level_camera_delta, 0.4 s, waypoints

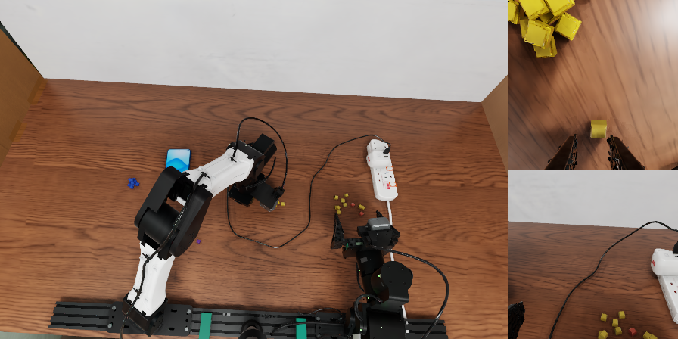R 267 714 243, -5 12 99, 100 -5 5, 95. L -2 863 353, 2 100 1, -47 2 -88, 17. Camera 884, 2 89 46, 100 -2 0

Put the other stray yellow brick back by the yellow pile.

R500500500 L499508499498498502501
